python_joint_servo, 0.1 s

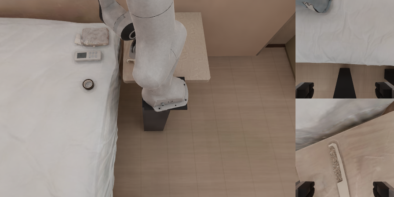R joints -28 12 -26 -168 85 169 -72, 80 -562 94, 8 6 -100, -36 -93 -8, 75. L joints 0 -39 1 -160 0 119 44, 320 331 361, -2 0 -100, 3 -100 0, 78. Camera 47 38 936, -1 -36 -93, -100 1 0
right.servo_j([-0.494, 0.212, -0.457, -2.933, 1.484, 2.953, -1.260])
right.gripper.move(0.075)
left.servo_j([0.006, -0.684, 0.014, -2.784, 0.007, 2.076, 0.770])
left.gripper.move(0.078)

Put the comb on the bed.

right.servo_j([-0.498, 0.244, -0.434, -2.936, 1.689, 2.971, -1.575])
right.gripper.move(0.078)
